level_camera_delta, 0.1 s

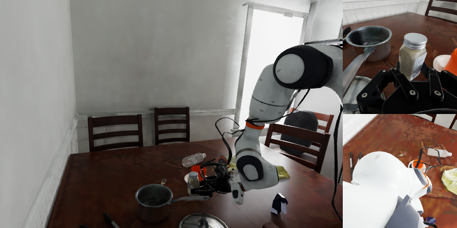R 131 523 798, -83 43 36, 39 -2 92, 54. Camera 602, 1 22 97, 100 -5 0

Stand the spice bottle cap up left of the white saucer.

R488521516500501504460
